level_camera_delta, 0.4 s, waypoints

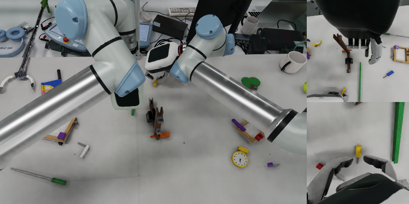R 46 752 595, 2 100 9, -98 0 21, 24, tips 25 110 202, 29 146 205, 11 102 144, -14 105 142, -31 108 141. L -96 628 428, -15 81 57, 25 59 -77, 32, tips -29 98 211, -32 143 213, -15 98 148, 10 103 143, 26 109 141. Camera 804, 4 85 52, 100 -4 0

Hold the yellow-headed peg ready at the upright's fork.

R490400540501511507506t499501499i500499500 L540550450460467453499t500500500i500500500r500500500
